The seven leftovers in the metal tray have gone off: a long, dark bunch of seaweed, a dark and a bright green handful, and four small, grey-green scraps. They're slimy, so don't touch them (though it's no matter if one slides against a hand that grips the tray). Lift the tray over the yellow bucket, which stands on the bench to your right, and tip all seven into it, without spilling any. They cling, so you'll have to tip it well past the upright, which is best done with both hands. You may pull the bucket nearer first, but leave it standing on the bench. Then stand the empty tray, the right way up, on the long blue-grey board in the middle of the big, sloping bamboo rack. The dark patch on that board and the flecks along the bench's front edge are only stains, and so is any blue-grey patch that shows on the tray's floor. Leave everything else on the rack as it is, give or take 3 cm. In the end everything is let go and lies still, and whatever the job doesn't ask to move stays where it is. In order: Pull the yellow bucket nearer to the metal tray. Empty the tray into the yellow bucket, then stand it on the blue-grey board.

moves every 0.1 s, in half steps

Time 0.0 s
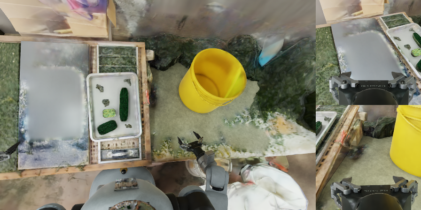C566 R586735300474557578595499532102e589695154 L384697281525560576595499470102e400664141

R512482505500494500460
R523466508500488500460
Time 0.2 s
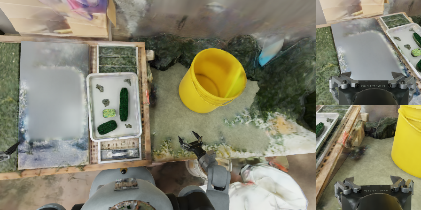C566 R586733300471557577593500536082e592695155 L384697281525560576595499470102e400664141

R548444522500480496460
R560428531498472496473e634452558
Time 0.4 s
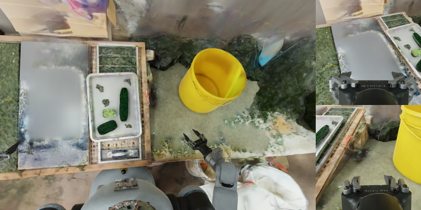C566 R590726302464557574590500544057e602692160 L384697281525560576595499470102e400664141

R576414547498468496484e656432581
R584416553499464494493
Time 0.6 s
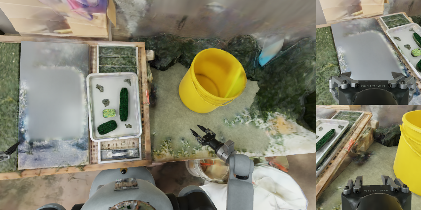C566 R596717306454558568583500556046e618686168 L384697281525560576595499470102e400664141

R587416566500466496500
R584414573498470498500
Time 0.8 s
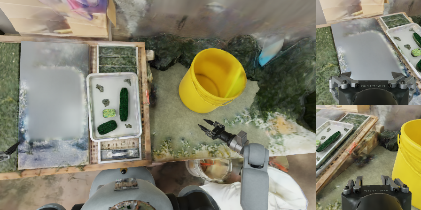C566 R602711311448558562576500564046e627681177 L384697281525560576595499470102e400664141

R583418581498470496500e597404631
R579420587500470496500e581392637
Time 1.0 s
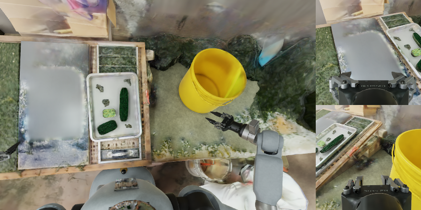C566 R610700321439559553565499576046e639669195 L384697281525560576595499470102e400664141

R572434594498472498500
R568438602498472498500
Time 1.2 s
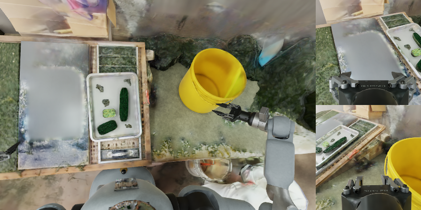C566 R615694328435559548558499581046e644660206 L384697281525560576595499470102e400664141

R542464602496476498500
R519484602496480496500
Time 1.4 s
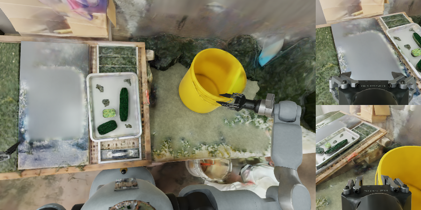C566 R618688341429559539547498588046e646646226 L384697281525560576595499470102e400664141

R494516568496488496500
R482530543
